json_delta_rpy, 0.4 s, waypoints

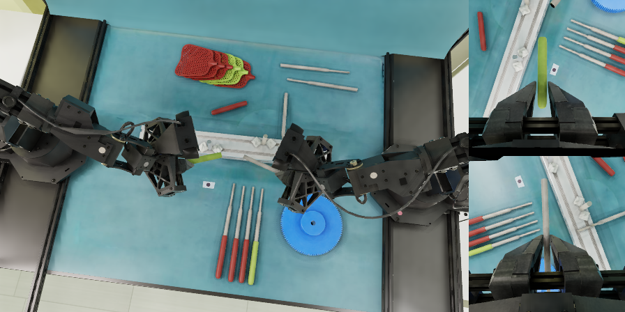R -44 -118 163, 20 51 -84, 94 -34 2, 8. L -42 83 167, 20 -50 -84, -94 -34 -2, 12. Camera -239 -27 897, 29 2 -96, 11 -99 1

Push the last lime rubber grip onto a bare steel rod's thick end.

{"right": {"position": {"x": -7.2, "y": 7.5, "z": 3.6}, "rotation": {"roll": 0.5, "pitch": 0.0, "yaw": 1.3}, "grip": 0.00}, "left": {"position": {"x": -4.1, "y": -14.8, "z": 1.4}, "rotation": {"roll": -0.9, "pitch": 0.5, "yaw": -3.1}, "grip": 0.00}}
